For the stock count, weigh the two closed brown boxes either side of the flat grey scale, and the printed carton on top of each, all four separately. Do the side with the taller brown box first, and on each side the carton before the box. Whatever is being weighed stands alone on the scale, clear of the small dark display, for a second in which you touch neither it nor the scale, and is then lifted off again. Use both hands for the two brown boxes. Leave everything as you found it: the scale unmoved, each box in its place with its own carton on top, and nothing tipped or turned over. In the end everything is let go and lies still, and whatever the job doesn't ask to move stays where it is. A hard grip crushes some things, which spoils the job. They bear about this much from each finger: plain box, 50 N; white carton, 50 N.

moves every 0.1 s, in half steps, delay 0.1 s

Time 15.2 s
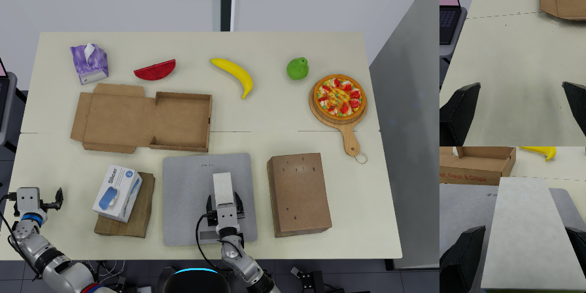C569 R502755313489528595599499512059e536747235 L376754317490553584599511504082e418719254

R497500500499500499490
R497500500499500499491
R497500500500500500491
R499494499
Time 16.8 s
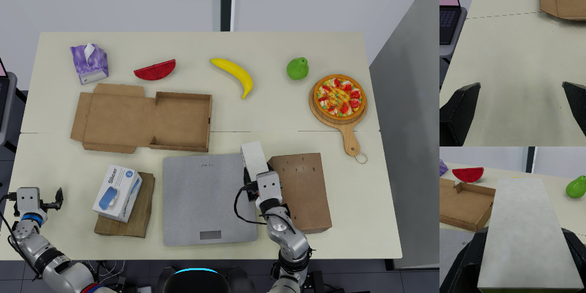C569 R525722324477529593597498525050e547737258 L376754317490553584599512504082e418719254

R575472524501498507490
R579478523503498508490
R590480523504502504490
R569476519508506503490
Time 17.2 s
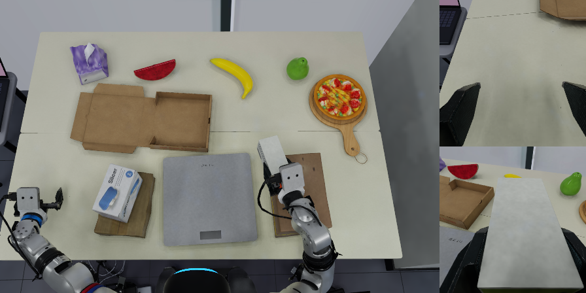C569 R537721327472532591596501529050e559730255 L376754317490553584599512504082e418719254

R568478514508508503490
R576480511507508501490
R600480513506512500490
R575476510508510500490
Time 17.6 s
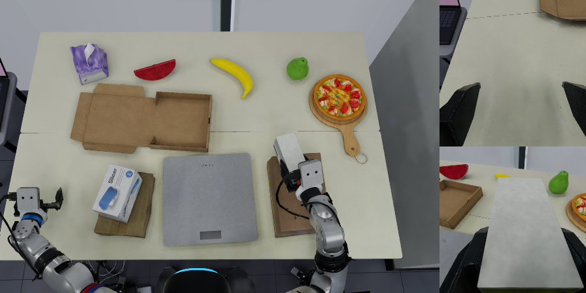C569 R547721328473532591596502527050e563726251 L376754317490553584599512504082e418719254

R576476503508514500490
R582478497508516500490
R600476496507520499490
R575474499508514500490
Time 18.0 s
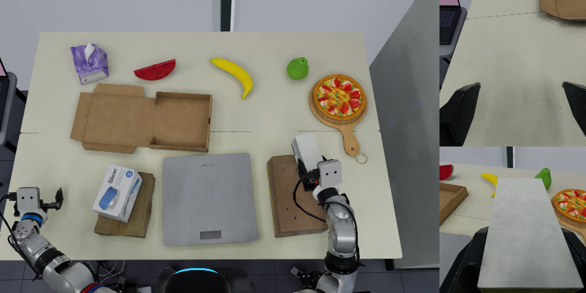C569 R559721328478532592598503522050e566723248 L376754317490553584599512504082e418719254

R575476493510516499490
R582484486508520497490
R598484482507526496490
R595492482508526497490
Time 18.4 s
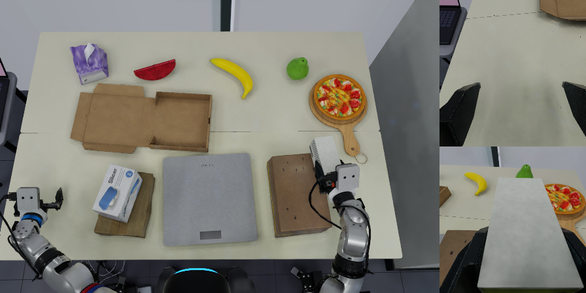C569 R571723327486532594599503514050e567723245 L376754317490553584599512504082e418719254

R591504480508526497490
R586512479508524497490
R576524480508522497490
R571532480508522497490
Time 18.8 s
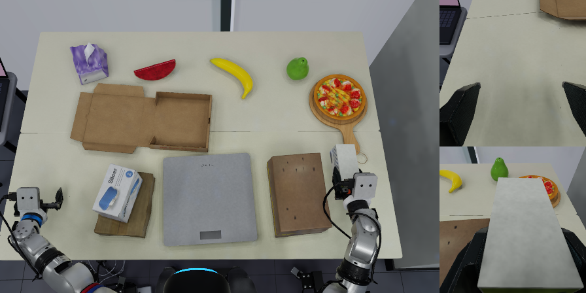C569 R583728323498532595600503501050e567724241 L376754317490553584599512504082e418719254

R567540482507520496490
R550516487508514494490
R544522490507514493490
R541538487506514494490
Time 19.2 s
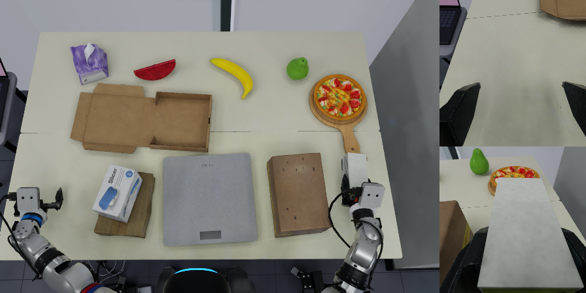C569 R591737320507530595600503492050e565727239 L376754317490553584599512504082e418719254

R548556483504516496490
R538532487504510496490
R534528492504508496490
R530526496506508494490
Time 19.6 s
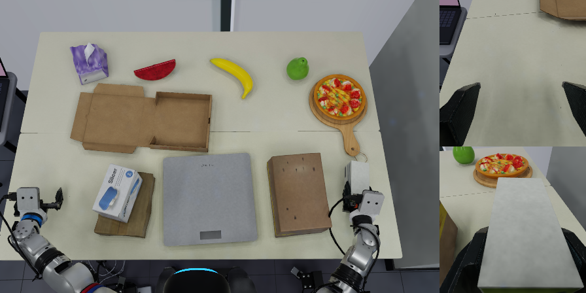C569 R596747318513530594599503486050e563731239 L376754317490553584599512504082e418719254

R530534493504508496490
R528528492503508494490
R523510494503506494490
R517506497504504496490
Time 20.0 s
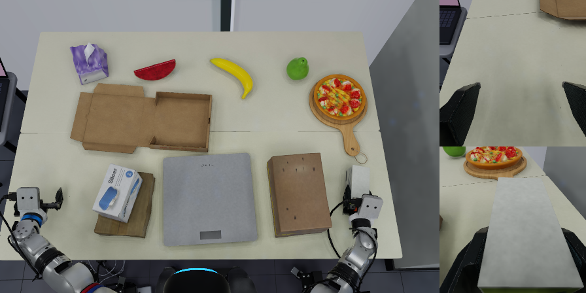C569 R599755317516530594598503483050e562732241 L376754317490553584599512504082e418719254

R516504499504504496490
R516506499504504496490
R517504497
R516502499
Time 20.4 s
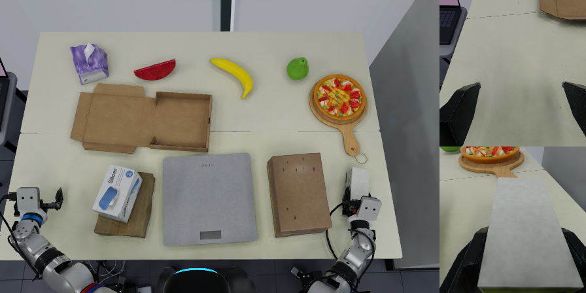C569 R600758317517530594598502481050e561733243 L376754317490553584599512504082e418719254

R514500497
R513500499
R510502499
R510502499
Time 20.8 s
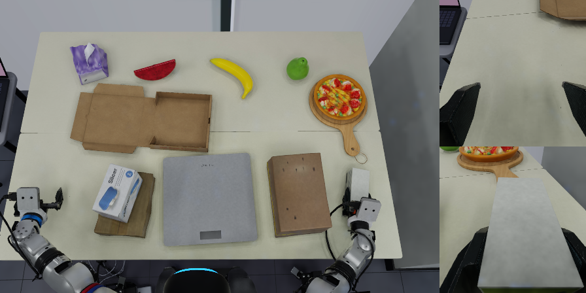C569 R600760317517528594598502481050e561732245 L376754317490553584599512504082e418719254

R510500496
R510500496
R510498496
R510500496
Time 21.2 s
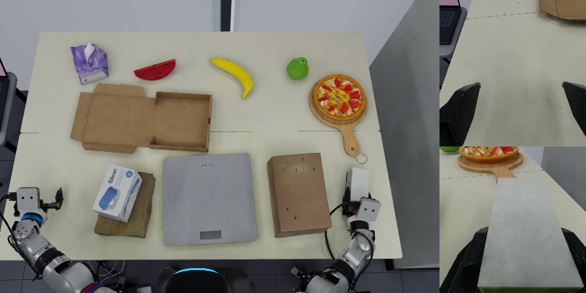C569 R601760317517527595598501482050e560732246 L376754317490553584599512504082e418719254

R510500496
R508498494
R507498496
R506498497
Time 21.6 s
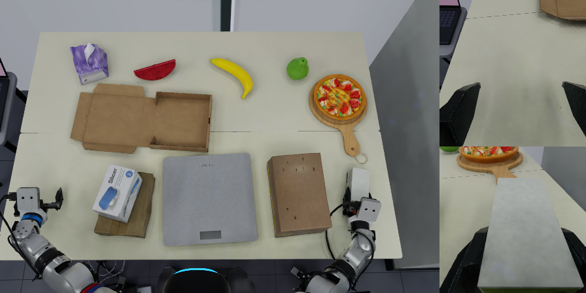C569 R601760317517527595598501482050e561732246 L376754317490553584599512504082e418719254

R504500499
R504498499
hold
hold
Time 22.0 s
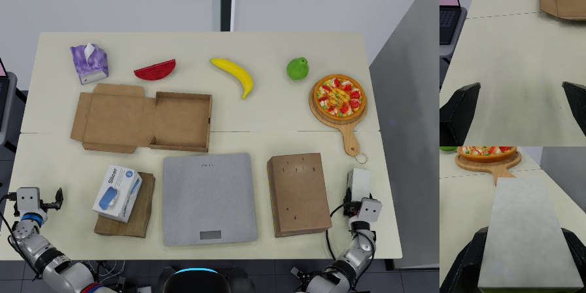C569 R601760317518528594598501481050e561732246 L376754317490553584599512504082e418719253

hold
R500498500500500500514 L507492501500502500500
R500498500500500500509 L516482501501504501500
R497494503501500499525 L534458509503508503500
R497488506504498499518 L551436517506512503500
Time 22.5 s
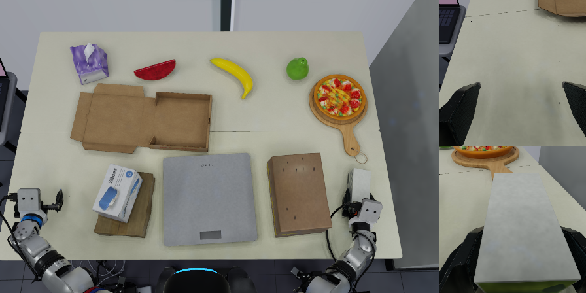C569 R602760316519529594598501480063e561732245 L377753316491555583599513502082e417721250

R497492503503498500511 L545442517506510503500
R497490503501500501506 L544438513507510504500
R500480503500500500505 L544436510506510506500
R500472503 L552428510504512507500
